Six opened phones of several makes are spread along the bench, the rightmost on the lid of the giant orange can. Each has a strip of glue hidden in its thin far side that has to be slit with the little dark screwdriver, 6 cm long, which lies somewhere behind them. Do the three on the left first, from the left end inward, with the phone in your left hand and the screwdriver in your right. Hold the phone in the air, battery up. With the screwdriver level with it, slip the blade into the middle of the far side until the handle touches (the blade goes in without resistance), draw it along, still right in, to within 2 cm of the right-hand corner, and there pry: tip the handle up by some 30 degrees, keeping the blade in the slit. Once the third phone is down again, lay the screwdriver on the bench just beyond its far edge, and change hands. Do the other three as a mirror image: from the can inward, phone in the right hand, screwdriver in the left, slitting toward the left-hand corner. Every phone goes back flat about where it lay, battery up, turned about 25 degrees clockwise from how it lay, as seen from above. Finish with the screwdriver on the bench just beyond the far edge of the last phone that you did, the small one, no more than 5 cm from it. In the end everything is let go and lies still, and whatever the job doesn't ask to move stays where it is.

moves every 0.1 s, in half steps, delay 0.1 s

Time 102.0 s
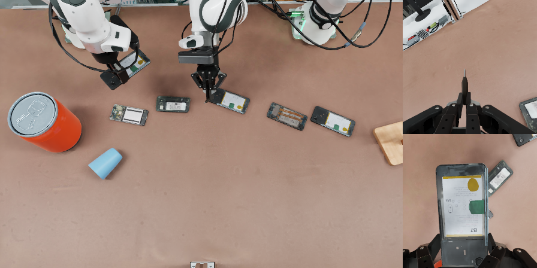C571 R427703376498600500569501427076e366593468 L502721361505569427414540532010e589604439

R647524531499458496490 L497442500463570450491
R616518516500466497490 L489448496462570451491
R588512502500474497490 L484454495460568453491
R553506488499482498490 L481458494457566452491
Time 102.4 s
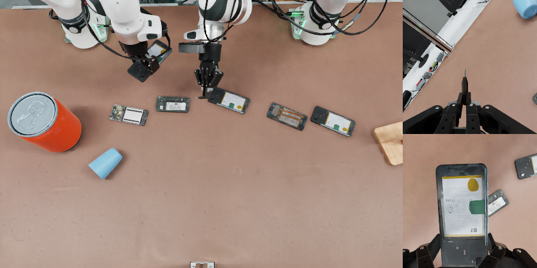C571 R447706385499600501581501441076e370593463 L498715359490553416441565548010e590603442

R529500479497488500490 L476458495457564452491
R517498475496490498490 L474460495454564452491
R511496477494492499490 L472462493453562453491
R509496478494492499490 L472466499454558455491
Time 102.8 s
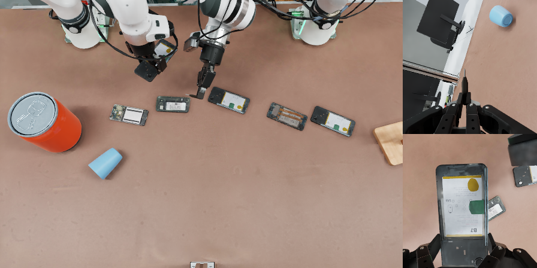C571 R451707385500600502583501444076e371593460 L492711356469537412476586544010e590603441

R509496478494494499490 L470470503455554459491
R507496482496494501490 L465474521462546466491
R506498488 L462480533468538474491
R504500492 L458486554479528481491
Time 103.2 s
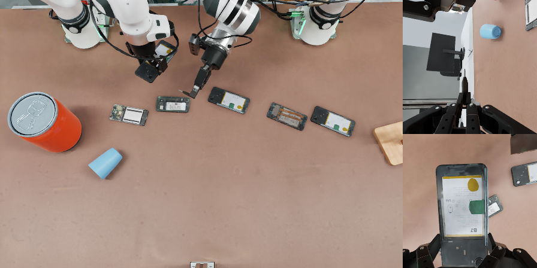C571 R451707383500600500584500446076e372593460 L486707357450526417503596528010e591603441

R502502496 L452488570486522488491
L453490575491518494491
L456490572492516496491
L469490553493512498491
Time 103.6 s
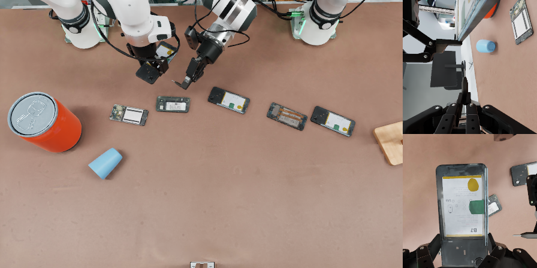C571 R452707382500600500585500447076e372593459 L478707366441524423511597522010e590603442

L482490536493508498491
L493490518493504498491
L500490507493500498491
L504492502493500498491
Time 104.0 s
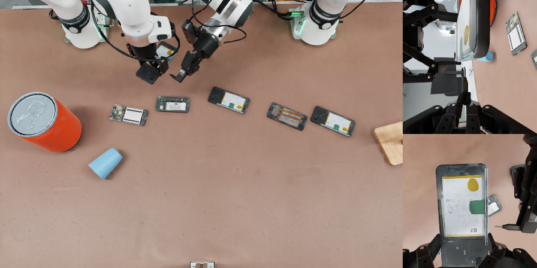C571 R452707382500600500585500447076e372593459 L474707372438524425512597521010e589603443

L504492502493500498491
L504492502495500496491
L504490502493500498491
L505492504
L507494502
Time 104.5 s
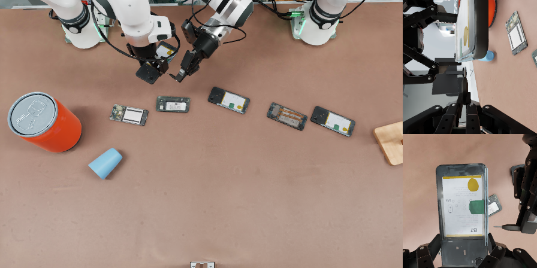C571 R452707382500600500585500447076e372593459 L474706372438523425513597519010e589603443

L507496502
L507496500
L506494498
L505494496
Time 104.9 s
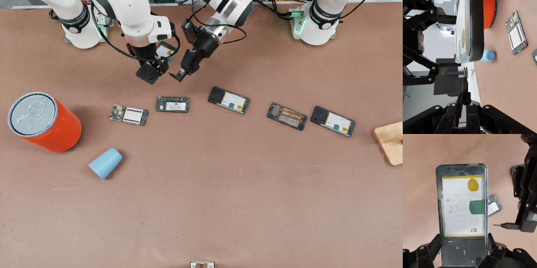C571 R452707382500600500585500447076e372593459 L474706372438522425513597518010e589603443

L505494496
L504494499
L503494500
L502494503
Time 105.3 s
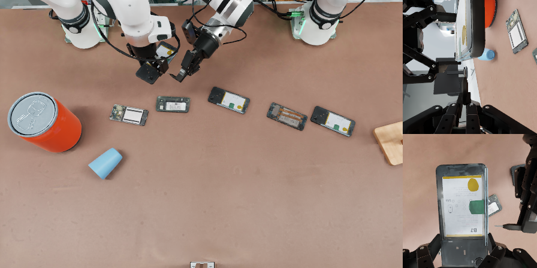C571 R452707382500600500585500447076e372593459 L475706372438522425513597518010e589603443

L502496503
L504496502
hold
hold
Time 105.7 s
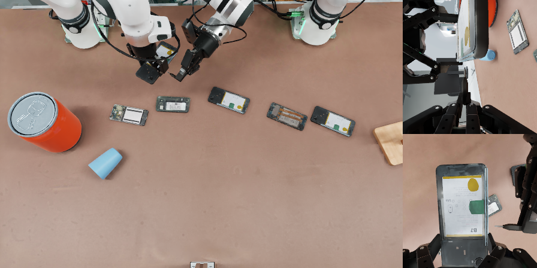C571 R452707382500600500585500447076e372593459 L475706372438522425513598518010e589603444

hold
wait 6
L497500502
R500500500 L495498504
L493496508500502503491
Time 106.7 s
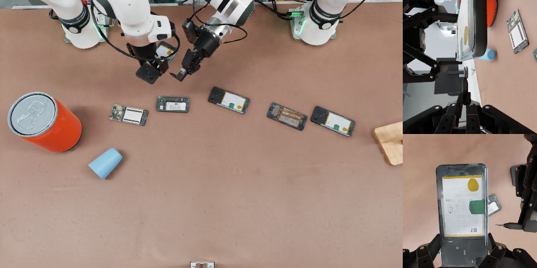C571 R452707382500600500585500447076e372593459 L475706372438522424513598518010e590603444

L490492510
L492492509
L493494508
L494494505
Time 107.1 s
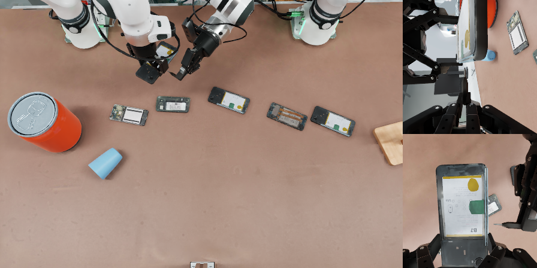C571 R452707382500600500585500447076e372593459 L475705373438522425513598518010e590603444

L495496504
L495496504
L495496504
L495496504
L497496502
L497498502
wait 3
L496498505
L494498509
L491498514498502501491
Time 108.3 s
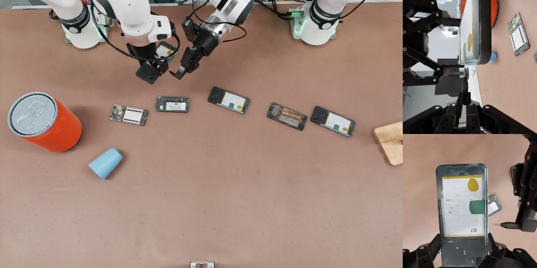C571 R452707382500600500585500447076e372593459 L474704374437521425512598518010e590602444

L488498521500504500491
L488500524
L488500524500504500491
L490500520
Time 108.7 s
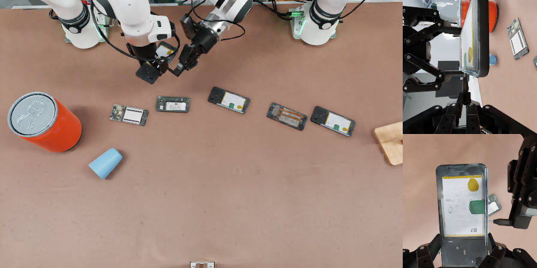C571 R452707382500600500584500446076e372593459 L472704377436521426512598517010e589602445

L492500516500502500491
L494502512
L496502511
L496502511
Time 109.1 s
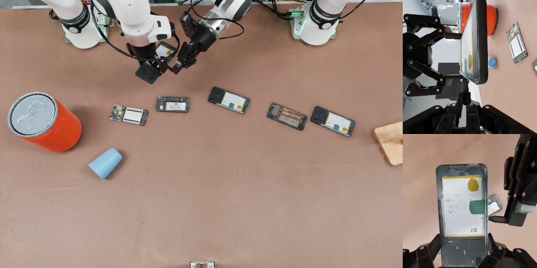C571 R452707383499600500584501446076e372593459 L471704378435521427512598517010e589602445

L496502511
L497502510
L496502508
L498502504
L500502500
L503502498
L504502495
L504502495
L504502495
L504502495
L504502495
L504502495
L504502495
L502502496
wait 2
R500504503
R500504503
R500504503
R500504503
R500504503
R500504503
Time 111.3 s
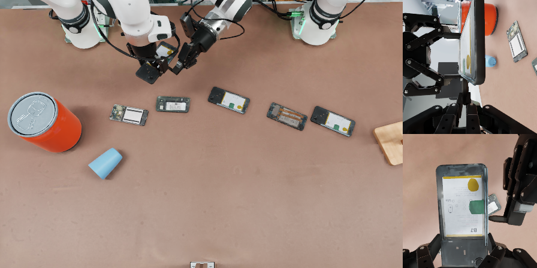C571 R452706382500600500584500446076e372593459 L471704378435521427512598517010e589602445

R500504503
R500504503
R498504501
R498504501
R498504501
R498504501
R498504501
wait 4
